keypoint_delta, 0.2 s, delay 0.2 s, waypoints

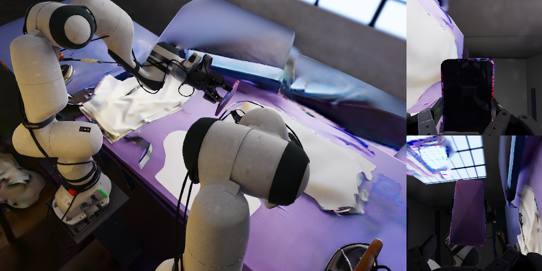R 98 805 691, -39 -14 91, -15 98 9, 89. L 98 795 793, 84 17 -51, 14 -99 -8, 73. Camera 1060, 0 80 60, 100 0 0

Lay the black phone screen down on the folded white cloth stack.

R480495540499504501501496499 L500500499495538504507459498
